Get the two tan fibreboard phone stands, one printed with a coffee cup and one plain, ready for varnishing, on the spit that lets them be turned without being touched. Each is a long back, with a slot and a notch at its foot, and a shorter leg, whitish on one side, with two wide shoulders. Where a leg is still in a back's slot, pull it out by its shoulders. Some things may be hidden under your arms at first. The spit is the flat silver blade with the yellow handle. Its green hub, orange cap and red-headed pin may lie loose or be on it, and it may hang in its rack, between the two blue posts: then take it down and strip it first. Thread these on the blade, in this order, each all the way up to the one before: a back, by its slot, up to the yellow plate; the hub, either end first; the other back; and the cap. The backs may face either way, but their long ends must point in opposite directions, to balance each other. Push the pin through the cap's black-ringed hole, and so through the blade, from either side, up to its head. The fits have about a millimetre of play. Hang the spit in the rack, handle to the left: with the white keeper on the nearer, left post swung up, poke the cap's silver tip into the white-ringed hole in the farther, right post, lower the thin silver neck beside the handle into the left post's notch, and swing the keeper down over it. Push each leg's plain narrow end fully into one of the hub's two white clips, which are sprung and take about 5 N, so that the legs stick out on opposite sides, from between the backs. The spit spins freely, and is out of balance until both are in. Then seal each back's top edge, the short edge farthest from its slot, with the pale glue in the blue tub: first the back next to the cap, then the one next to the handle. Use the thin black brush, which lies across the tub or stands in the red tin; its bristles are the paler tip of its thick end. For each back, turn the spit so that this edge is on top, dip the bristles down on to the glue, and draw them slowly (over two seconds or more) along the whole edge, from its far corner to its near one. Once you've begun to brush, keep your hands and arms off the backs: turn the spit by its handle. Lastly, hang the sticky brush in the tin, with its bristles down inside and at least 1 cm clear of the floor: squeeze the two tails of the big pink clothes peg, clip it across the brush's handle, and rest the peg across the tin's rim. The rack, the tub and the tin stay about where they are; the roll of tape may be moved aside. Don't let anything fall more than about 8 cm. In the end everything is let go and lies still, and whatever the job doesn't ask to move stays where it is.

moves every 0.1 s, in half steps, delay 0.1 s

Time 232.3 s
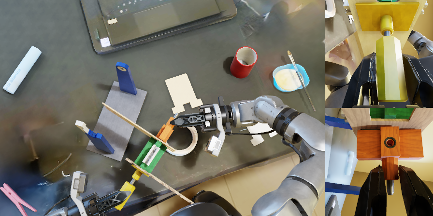C572 R507704306401499487503402481018e581680287 L486710269591497541505402482026e450692214

R496500494
R498500495
R498500495
R498502495
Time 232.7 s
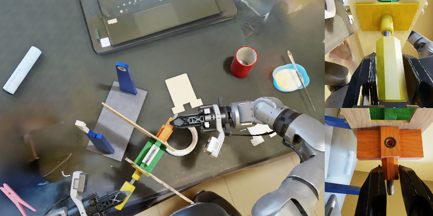C572 R507704306401499488503402481018e581681287 L486710269591497541505402482026e450692214

R498502495
R498502495
R498502495
R498502495
R498502495
R498500495497498501522
R497500496497498501522
R499500497497498501517
R503500504
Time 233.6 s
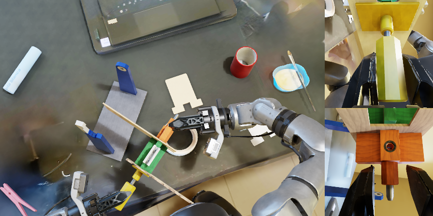C572 R506704304401498486504402482038e581681287 L486709269591497540505402482026e450692214

R504500506
R504500506
R504500506
R511500505
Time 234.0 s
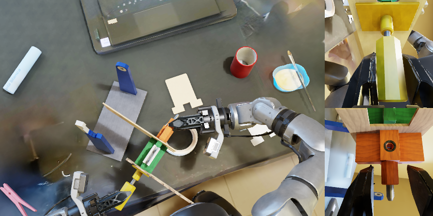C572 R506704304401498486504402483038e581681287 L486709269591497540505402482026e450692214

R517502506
R538504508
R556508513
R564510514496506496500
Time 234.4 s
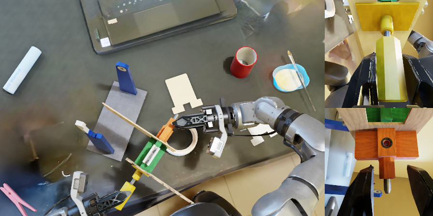C572 R511704305401497486505402483038e582680286 L486710269591497541505402482026e450692214

R564512514488510496500
R559514516477516497500
R553514520468520497500
R552514521462524499500
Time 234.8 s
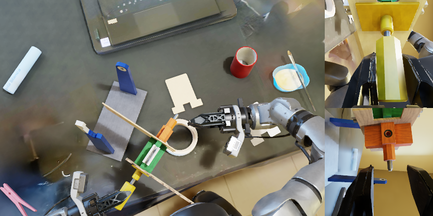C572 R520706307400497494503400494038e585677284 L486710269591497541505402482026e450692214

R554514522461526498500 L499498502502502501490
R554514522461528498500 L498498504503502504490
R555514525461528498500 L500496504
R555516523459528497500 L501496503504500506490
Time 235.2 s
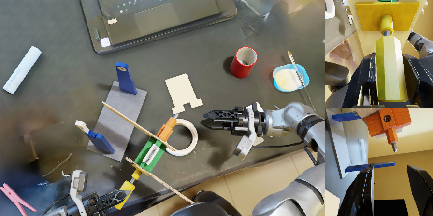C572 R528708310400497509504402517038e588677282 L486709270592497540506402481026e450692214

R558518522459528497500 L501496503504500506490
R561518521459528497500 L500490504506500505490
R562518520459528497500 L499490506506500505490
R563520518459528497500 L499490506506500505490
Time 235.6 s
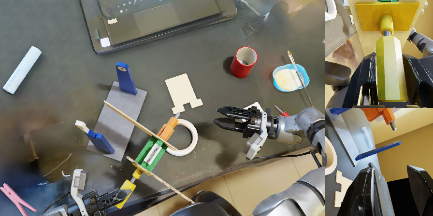C572 R535710312402500522508407537038e589676280 L486709270592500540508402480026e450692214

R563522516459530497500 L497490505506500505490
R564524512459530497500 L497488505506500505490
R567524509460530496500 L497488505505500507490
R566526506462528496500 L499488506505500507490
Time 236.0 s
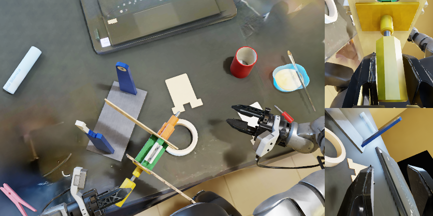C572 R545713314408507538518421558038e591676278 L486708271592502540512403477026e450691215

R567528504462528496500 L499490506506500505490
R569530501462530496500 L497490505506500505490
R570532499460530496500 L496490507506500505490
R575534497460532496500 L496488507507500508490
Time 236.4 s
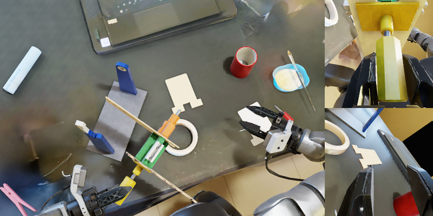C572 R554718315415516549529436571038e592676276 L486707272592503540514404475026e450691215

R579534499461532494500 L498490508507500508490
R580532497462532495500 L499490506505500507490
R581534496462532492500e513494479 L499488506506500505490
R583534495462532492500e516492477 L499488506506500505490
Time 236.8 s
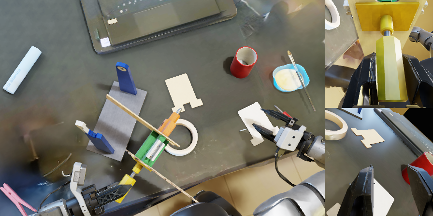C572 R565723314424529558542454578038e593676275 L486706273592506540518406472026e449690215

R582530501462532495500 L496488507507500508490
R578528505464530496500 L496488507507498508490
R583530499461530494500 L496488507507498508490
R582534496459528493500 L499488506508500506490
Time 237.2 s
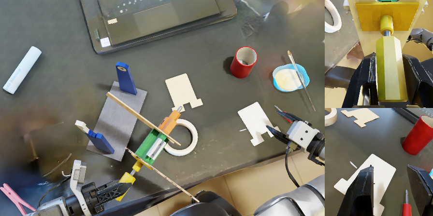C572 R574727315432540562554470578038e594675272 L486705274591508540521407470026e449690216

R579532499459528493500 L497488505506500505490
R572530500461526494500 L496488507506500505490
R566528497465524494500e510482485 L496490507505498507490
R556524495471520495500e511488483 L497490505506500505490
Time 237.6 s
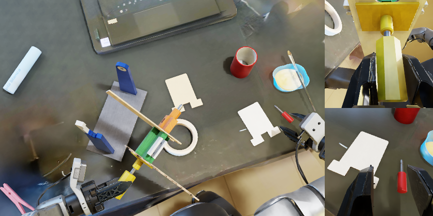C572 R585733315443555561568491572038e595672271 L486704275591510540524409468026e449689216

R546516498476514495496 L498490504506500505490
R532512503480510495500 L498492504504500504490
R539512497481510493500 L497492505504500504490
R540510496484510492500 L496494504504498504490
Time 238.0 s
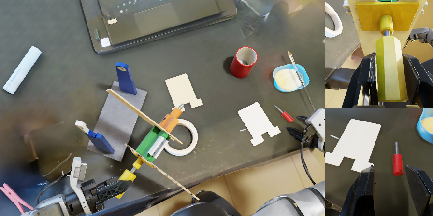C572 R589735315446561558573500568035e596671270 L486704275591511540525409466026e449689216

R536506496488506492500 L496494503
R534506495488506492500e506494487 L497492505504498504490
R536506496489508490500e507492486 L496490507506500505490
R527504496491504491500 L496490507506500505490
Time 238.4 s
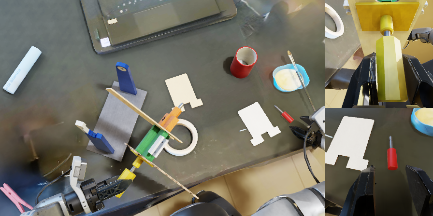C572 R592736314449565557577505564034e596671270 L486703276591512540528410465026e448689216

R519502498496500491500 L497490505506500505490
R521502495496498491500 L498494504505498507490
R521504493496500489500 L496494504505498507490
R522504491496500489500 L496492504
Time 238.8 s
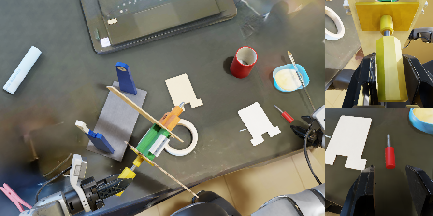C572 R592736315449565557577506563034e597671268 L486703276590514540530412463026e448688217

R521504490496500491500e505496489 L496494503
R520502492496498491500e505496489 L496492503
R519502494498498490500 L496494503
R519500498498498490500 L496494503
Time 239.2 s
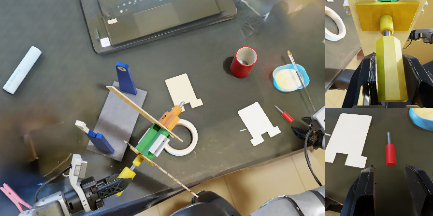C572 R592736315449565556577507563034e597671267 L486703276590514540530412463026e448688217

R521504493496500489500 L496494503
R522504491496500489500 L496494503
R522504491496500489500 L496494503
R521502490496498489500 L498494504
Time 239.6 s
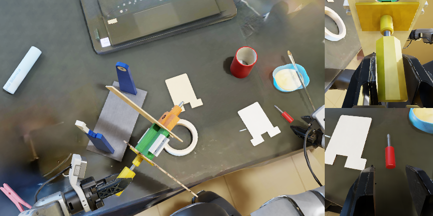C572 R592736315449565556577506563034e597671267 L486703276590514540530412463026e448688217

R521502490496498491500 L499496502
R520502492496498491500
R521502493498500490500
R521502493498500490500
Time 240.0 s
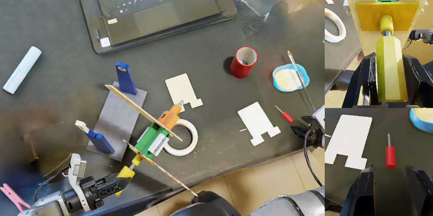C572 R592736315449565556577506563034e597671267 L486702276590514541531413462026e448688217

R521502493498500490500
R520502492496500491500
R520504492496500491500
R520504492496500491500
